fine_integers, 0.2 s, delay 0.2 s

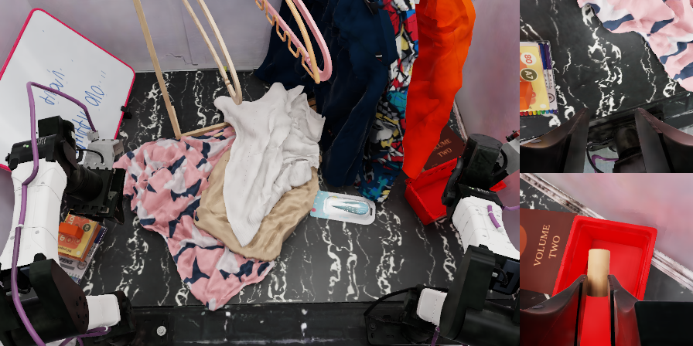R 310 -473 128, 60 -65 -48, -79 -59 -18, 21. L 207 325 150, 19 -21 -96, -19 -97 18, 46. Camera -173 8 957, 51 0 -86, -2 -100 -1
31015,-47318,12837,21401,-12124,13938,2063,20683,32468,14985,29193,-2496,3057,4631

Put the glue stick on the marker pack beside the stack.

29400,-45037,17244,22062,-10501,14817,868,20424,25913,18066,27025,-1475,3637,4640
